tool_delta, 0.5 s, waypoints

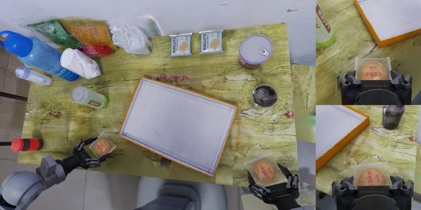R 151 700 -90, -17 82 55, 96 1 28, 90. L -435 699 -23, 40 82 42, 73 0 -69, 85. Camera 719, -27 94 18, 96 28 0

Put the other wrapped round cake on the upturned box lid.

R513496490500500500498 L514501488500500500498
